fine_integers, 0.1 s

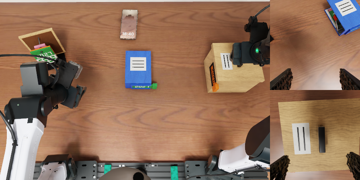R 362 -348 204, 31 0 -95, 1 -100 1, 81. L 262 213 197, 54 -30 -79, -44 -89 4, 60. Camera 3 20 883, 34 0 -94, 0 -100 0
36214,-34805,20431,30982,187,4962,8086,26246,21340,19736,27375,-6222,9243,5996

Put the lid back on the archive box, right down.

33812,-32757,21715,30814,295,6099,9277,26249,21348,19744,27384,-6224,9238,5985
